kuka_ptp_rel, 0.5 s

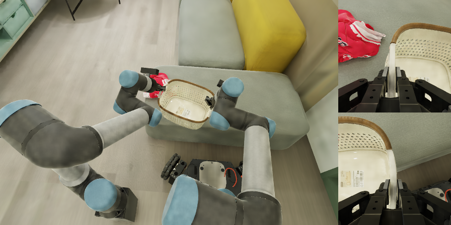R joints -198 -106 126 -127 -83 5, 450 -227 638, 32 2 -95, -35 -93 -14, 11. L joints -208 -85 122 -167 -100 -16, 553 53 633, 47 -46 -75, -36 -88 31, 10. Camera -110 -14 1433, 54 2 -84, 7 -100 3

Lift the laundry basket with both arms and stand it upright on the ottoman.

R: PTP_REL {A1 -9.32, A2 14.22, A3 -12.95, A4 1.40, A5 3.88, A6 -14.55}
R: GRIP(0.0)
L: PTP_REL {A1 -8.59, A2 9.99, A3 -12.39, A4 2.35, A5 9.79, A6 -10.46}
L: GRIP(0.0)
